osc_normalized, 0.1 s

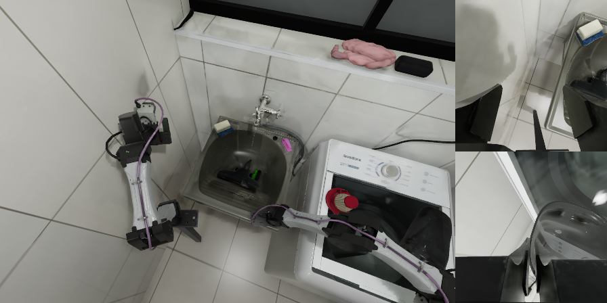R -228 -738 194, 9 -67 -74, 61 62 -49, 6. L 278 270 319, 85 -2 -53, -1 -100 1, 87. Camera -192 -15 985, 50 0 -87, 0 -100 0

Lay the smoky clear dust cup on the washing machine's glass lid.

[-0.012, -0.019, -0.010, 0.011, -0.011, 0.014, 0.99, 0.000, 0.000, 0.000, 0.000, 0.000, 0.000, -1.00]
